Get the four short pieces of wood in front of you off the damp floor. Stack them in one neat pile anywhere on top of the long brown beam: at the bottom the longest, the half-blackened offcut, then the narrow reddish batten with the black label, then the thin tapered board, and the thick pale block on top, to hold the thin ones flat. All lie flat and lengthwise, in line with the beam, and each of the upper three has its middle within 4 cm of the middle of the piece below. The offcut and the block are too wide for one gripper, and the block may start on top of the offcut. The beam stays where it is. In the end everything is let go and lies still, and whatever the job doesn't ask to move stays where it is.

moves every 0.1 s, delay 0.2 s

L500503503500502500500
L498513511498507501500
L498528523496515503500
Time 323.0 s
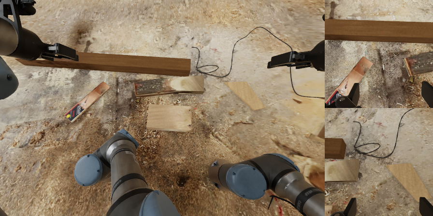C568 R595586324503587549600500495088 L411585334501588548600501495087

L499547537494524504500
L502568549492534506500
L510589558491543507500
L520609562490550508500
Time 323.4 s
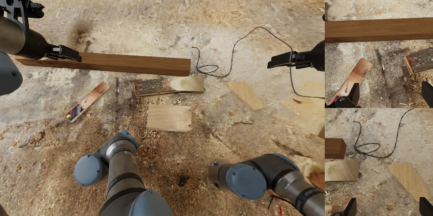C568 R595586324503587549600500495088 L411592340506589544598503481087

L520589548492541506500
L530601545492544506500
L540611539492547505500
L550625534492552505500
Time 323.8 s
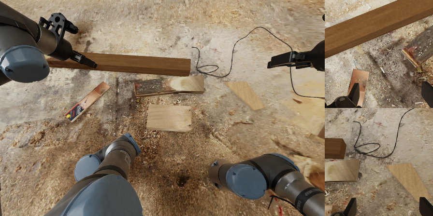C568 R595586324503587549600500495088 L415615353515593533584505447087

L543601524494541504500
L548604516494542503500
L550601508495541503500
L552600502495540502500
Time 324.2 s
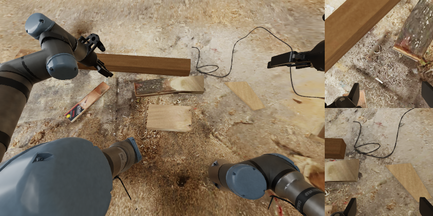C568 R595586324503587549600500495088 L424639361521595522561504421087

L548591497495537502500
L538571495496529501500
L526547495497519501500
L515528496499511500500
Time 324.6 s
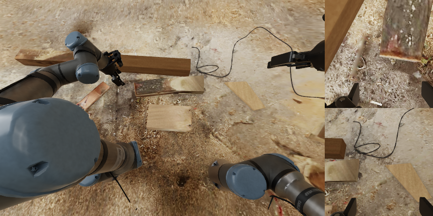C568 R595586324503587549600500495088 L437664362525596509529501404087

L508515498499506500500
L504507499
L502504500
L501502500
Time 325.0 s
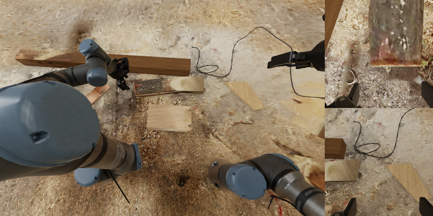C568 R595586324503587549600500495088 L440670361525597505521500402087

hold
hold
hold
hold
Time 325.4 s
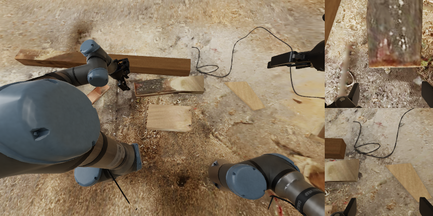C568 R595586324503587549600499495088 L441671361525597505519500402087

R499501501
R497504505499497499500
R494509511498493498500
R490515519496488496500
R486522527494484494500
R483529534492479493500
R479537541491475492500
R477543546491471492500
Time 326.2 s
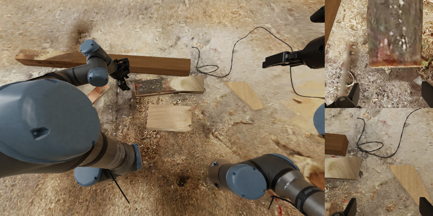C568 R592591329501589546600496506088 L441671361525597505519500402087

R475551550490467492500
R474558553490464492500
R474566554490461493500
R474572553490459494500
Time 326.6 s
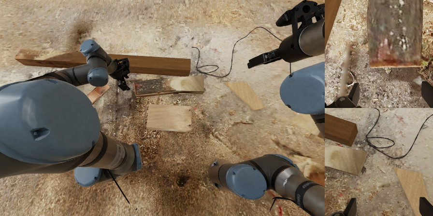C568 R587600338498592539596491527088 L441671361525597505519500402087

R474578552490458495500
R475583549490457496500
R477586546491457498500
R479588542492457499500
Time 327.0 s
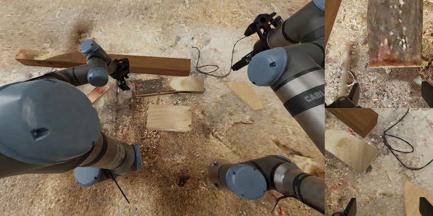C568 R581617351492595529581490558088 L441671361525597505519500402087

R481589537493458500500
R483588532494460502500
R484586527495463503500
R486581522496465503500
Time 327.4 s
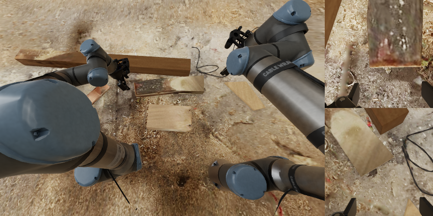C568 R575640362484597516551494586088 L441671361525597505519500402087

R488575518497469504500
R490567514498472504500
R492558511499477504500
R494546508499481503500
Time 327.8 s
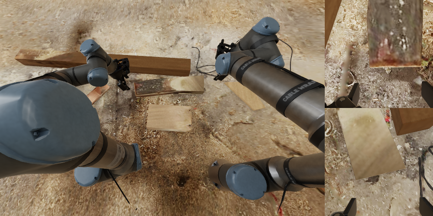C568 R572657367479597508528498596088 L441671361525597505519500402087

R496533505499487503500
R498521503500491502500
R499512502500495501500
R499506502
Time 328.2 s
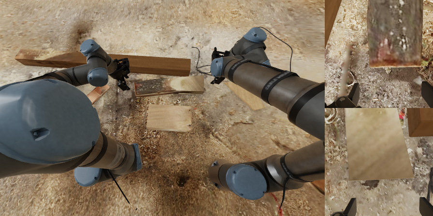C568 R570670369475597503511500599088 L441671361525597505519500402087

R500503501
hold
hold
hold
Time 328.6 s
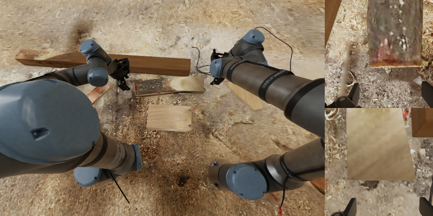C568 R570672369475597502509500600088 L441671361525597505519500402087

hold
R499505501500500500460 L501506500500500500460
R498510501500500500460 L501511500500500500460
R497515501500500500460 L501515500500500500460
R497515500 L501514501
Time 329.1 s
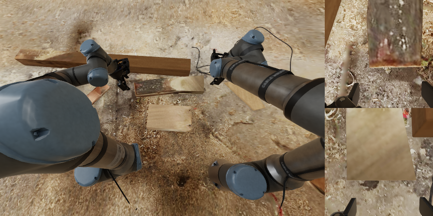C568 R570672369474597502508500600087 L441671361525597505519500402087

R497516499500501500460 L501515501501500500460
R497515499500501500460 L502515501501500500460
R498515499500501500460 L502515501500500500460
R498514499499500500460 L502514501500500500460
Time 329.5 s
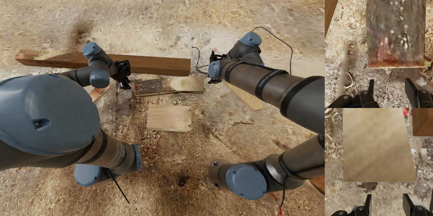C568 R570675370474597503509500600047 L441675361525597505519500402047

R498513499499500500468 L501513501500500500460
R498511499499500500484 L501510500500500500471
R497509498500500500492 L502509500500500500486
R496508498500500500493 L503507500500500500493
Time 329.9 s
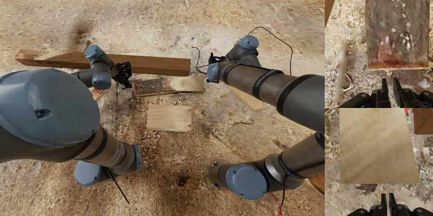C568 R569679370474597502509500600007 L441678361526597505519500402010

R495508498 L504507501500500500495
R495507498 L504506501
R495507499 L505506501
R495506499 L504506501
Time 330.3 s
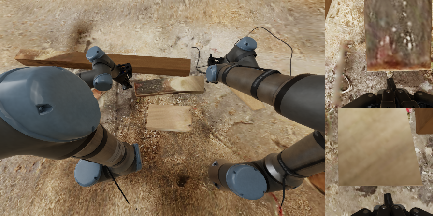C568 R568681370474597503509500600000 L442680361526597505519500402000

R496506499 L504505501
R496505499 L504505501
R497505498 L503504501
R497504498 L503504500
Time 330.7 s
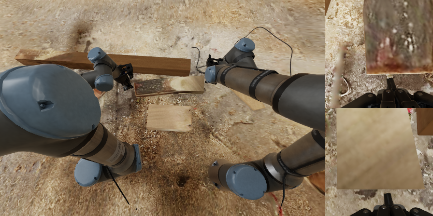C568 R567682370474597503509500600000 L443682361526597505519500402000

R498504498 L502503500
R499504499 L501503500
R499503499 L501502500
R499502499 L501502501
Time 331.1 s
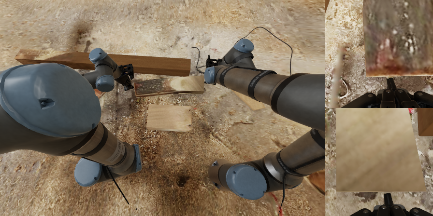C568 R567683370474597503509500600000 L443683361526597505519500402000

R498501499 L502501501
R497501498 L503500501
R497500499 L503499501
R498499499 L502498501
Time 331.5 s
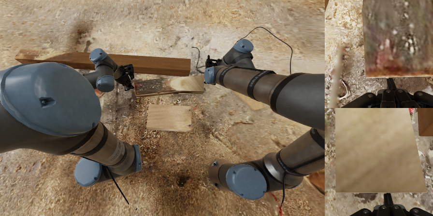C568 R566683370474597503509500600000 L444683361526597505519500402000

R498498499 L502498501
R497498499 L502498501
R497497499 L502497501
R497497499 L502497501
R497497499 L502497501
R497497500 L502497501
R497497500 L502497501
R497497500 L502497501
R497497500 L502497501
R497497500 L502497502
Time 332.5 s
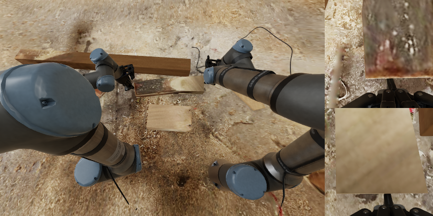C568 R566683370475597502509500600000 L444683361525597504519499402000

R497497500 L502498502
R497497500 L502498502
R497497500 L503498502
R496497500 L503497502
R496497500 L504497502
R495496500 L504497502
R495495500 L504496502
R495493501 L504494502
R495491501 L504492501
R494489501 L504490501
R494485502 L504486501
R494482502 L504483502
R495479501 L504481502
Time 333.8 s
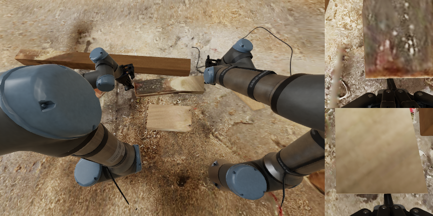C568 R566682369475597502509501600000 L444681361525597504519499402000

R495478501 L504480502
R495479501 L504481502
R495481501 L504483501
R495485502 L504487501
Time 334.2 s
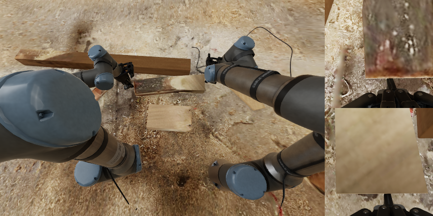C568 R566678369475597502509501600000 L444678361525597504519499402000

R494488502 L504490501
R494491502 L504493502
R494493502 L504495502
R495494501 L504496502
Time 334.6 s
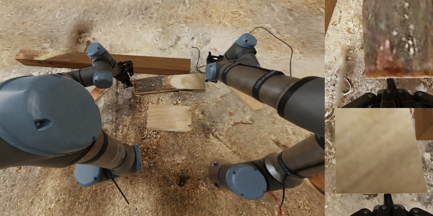C568 R566676369475597502509501600000 L444675361525597504519499402000

R495495501 L504496502
R495495501 L504497501
R495495501 L504497501
R494493501 L504495502
R494491501 L504493502
R494485502 L503487503
R493479503 L503481504
R492474504 L502476505
R492471504 L502473505
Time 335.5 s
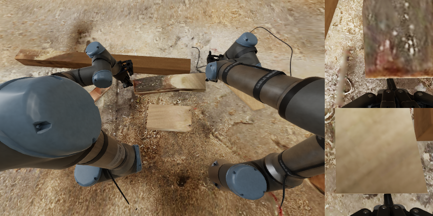C568 R566674369475597502509501600000 L444674361525597504519499402000

R492470504 L501471505
R492469504 L501470505
R491469504 L501470506
R491468504 L501470506
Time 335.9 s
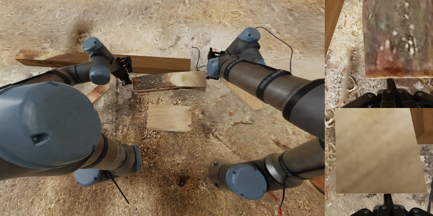C568 R566669370476597502510501600000 L444668362525597504520499402000

R490470505501501501500 L499471509
R488471507 L498473512501501499500
R486477509 L495479515
R484482511500501501500 L494484518501502499500
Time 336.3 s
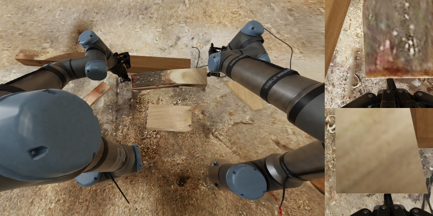C568 R565662371476597502510500599000 L443662364525597504519499402000

R483487513 L493488520
R482490513500501501500 L492492522501503499500
R485493511 L494494518
R484495511501501502500 L494496518
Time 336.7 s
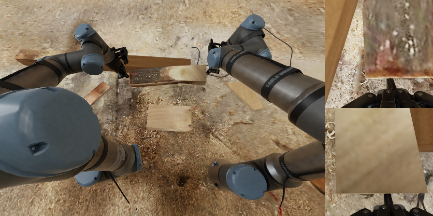C568 R563659374476597502511500599000 L440658368525597504518500402000

R484496511501501502500 L494497518
R483496512501502502500 L493498520500502499500
R482496514 L492498521
R482496513 L492498521
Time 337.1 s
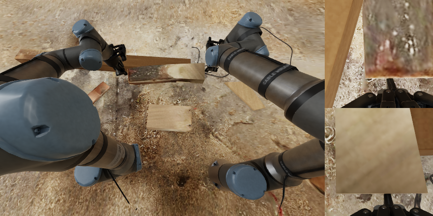C568 R560659376476597503513500599000 L438658372525597504517500401000

R482496513500501501500 L492498521500502499500
R482496513 L492498521
R482496514500501501500 L492498522500503499500
R482497514 L492498522501503499500
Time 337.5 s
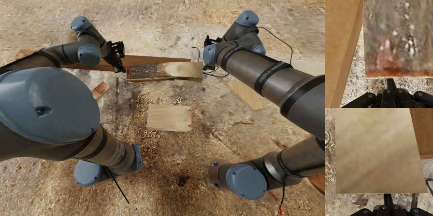C568 R558658379475597503514500599000 L436658376525597504516500401000

R482497513501502501500 L493498521
R482497513 L493498521
R482496513 L492498521500502499500
R481496514501501501500 L492498521
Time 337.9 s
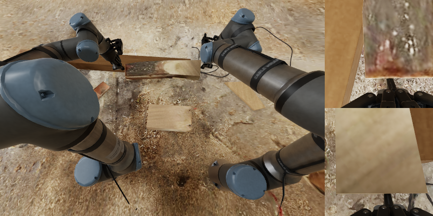C568 R555659382476597503516501599000 L432658382525597503514500401000

R481496514501501501500 L492498522500503499500
R482496513 L493498520
R482496513500501501500 L493498521
R482496514500502502500 L493498521
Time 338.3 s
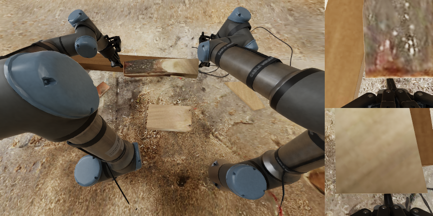C568 R552659385476597504517500599000 L430658387525597503512500401000

R481496514 L492498521500502499500
R481496514 L492498522
R481496513 L493498520500502499500
R481496513501501501500 L493498521500503499500
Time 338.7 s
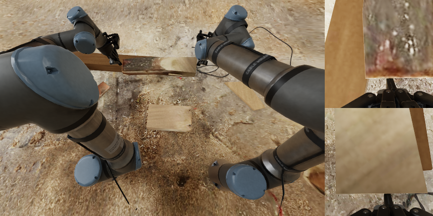C568 R549659388476597504519500598000 L427658391525597502511500401000

R481496513 L493498521
R481496513501502501500 L492498521
R481496514 L492498522501502499500
R482496513 L493498520
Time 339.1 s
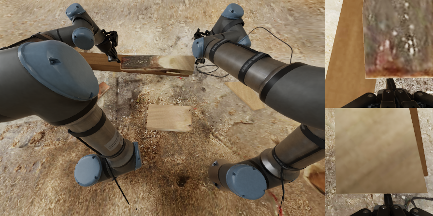C568 R547659391476597505520500598000 L424658396525597502509499400000

R481496513 L493498521501502499500
R481496513500501501500 L493498521
R481496513 L493498522500503499500
R481496514500502501500 L493498522
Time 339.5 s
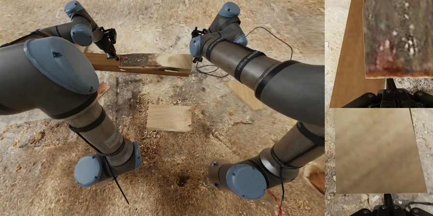C568 R543659394476597505522500598000 L421658401525597502508500400000

R482496513 L494498520
R481497513 L494500520
R481499513 L494502520500502499500
R481500513501501501500 L493503521
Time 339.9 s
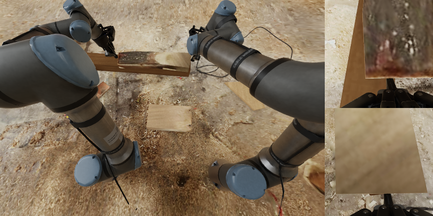C568 R541659397476597505523501597000 L419658406525597501506500400000

R481501513 L493504521500503499500
R482501511 L495503518
R484502510501501502500 L497505514
R487504508 L499507511
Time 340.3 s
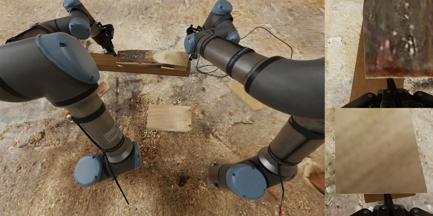C568 R538660400476597505524501597000 L416659410525597501505500400000

R489505505 L501508507
R491505504 L501508505
R492504502 L502506503
R493503501 L502505502
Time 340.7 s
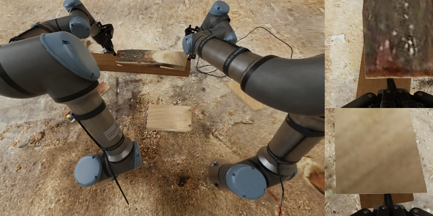C568 R537662402476597506525500597000 L415661413525597500504499400000

R495503500 L502503502
R496502500 L501503501
R497501500 L501502501
R498500500 L500501501
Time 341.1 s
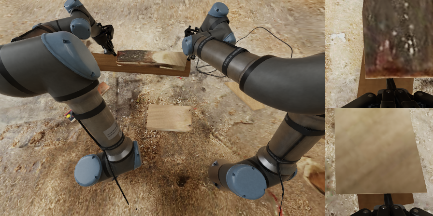C568 R536663402476597506525500597000 L414662414525597500504499400000

R500499500 L499500501
R501498500 L498499501
R505496499 L494496501
R509493498 L490493501
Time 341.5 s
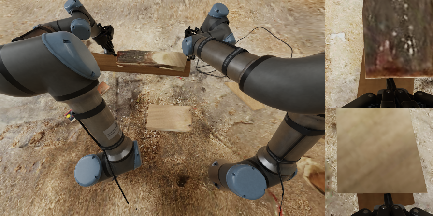C568 R536663402475597506525500597000 L414663414526597500504499400000

R517481495 L484481498
R524469492 L478470495
R526463491 L477464493
R527461491 L477460492
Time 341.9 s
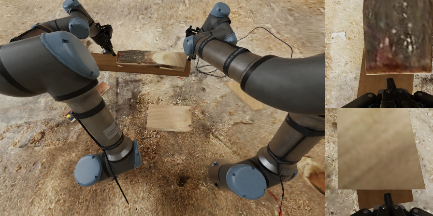C568 R538661401475597506525500597000 L412661413526596500503499400000

R522465493 L480465493
R518471494 L484471494
R512479496 L488479496
R509484497 L492484497
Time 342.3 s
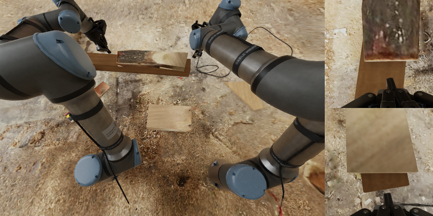C568 R544653399475597506525500597000 L407652411526596500503499400000

R505489498 L495489498
R503492499 L497493499
R502495500 L498495500
R501496500 L498496500
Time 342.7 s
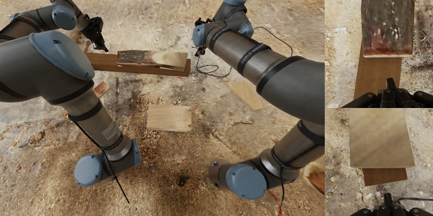C568 R546650399475597506525500597000 L405650411526596500503499400000

R500497500 L498497500
R500498500 L499498500
hold
hold
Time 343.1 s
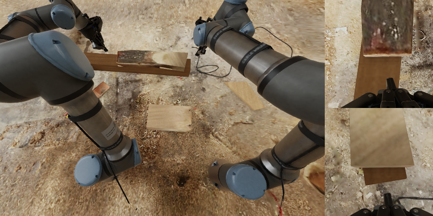C568 R547649399475597506525500597000 L405649411526597500503500400000

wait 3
L496503497500499501500
L485508488499494502500
L470517472498487504500
L453528453497479506500
L440538432496472508500
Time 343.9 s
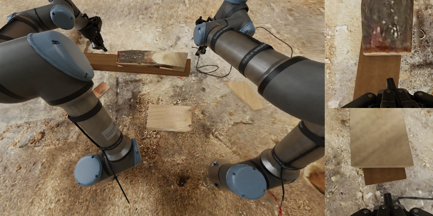C568 R547649399475597506525500597000 L404649410525597501505500400000

L432546413495465510500
L430552396494460512500
L447542415495468509500
L453543406495467510500
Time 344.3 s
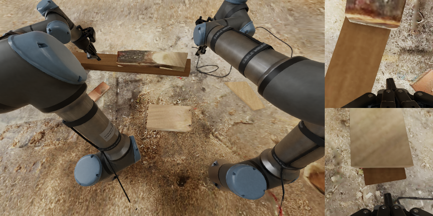C568 R547649399475597506525500597000 L390657396519598503526498403000

L460543401495466510500
L465545393495464510500
L472543393496465510500
L480538404496469509500
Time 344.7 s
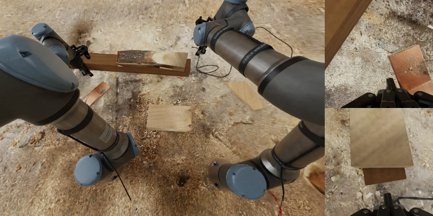C568 R547649399475597506525500597000 L376669370508600502556497417000

L488529426497476506500
L494519450498484504500
L497511471499491502500
L499506485499495501500
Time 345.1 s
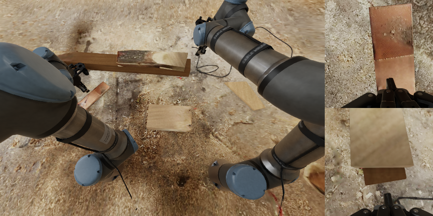C568 R547649399475597506525500597000 L371677348501600500574499433000

L500503492
L500502496
L501501498
hold
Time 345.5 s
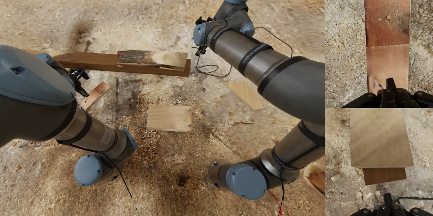C568 R547649399475597506525500597000 L371678345500600500577500436000

hold
hold
hold
R515504497500503499500
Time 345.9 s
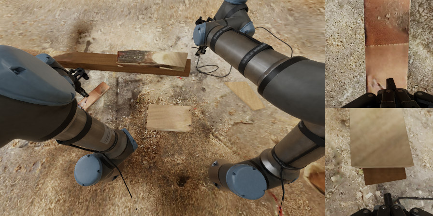C568 R547649398475597506525500597000 L371679344500600500577500437000

R556514488499510497500
R613529470497521494500
R606525472498519494500
R650537446496529492500
R617529454497523494500
R654540422495531492500
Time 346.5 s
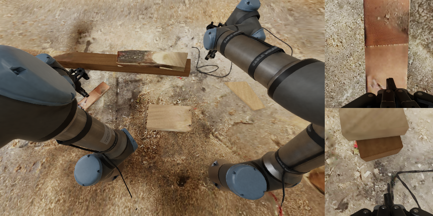C568 R569656393480598507539501592000 L371679344500600500577500436000

R618531435496525494500
R588523449497518495500
R610531418495525494500
R584524433496520495500
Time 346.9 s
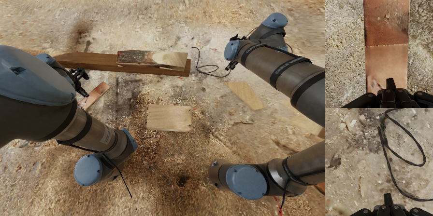C568 R601664378487599507558502581000 L371679344500600500577500436000

R613535394494529493500
R586527413496523494500
R595532387494528493500
R569524413496521495500
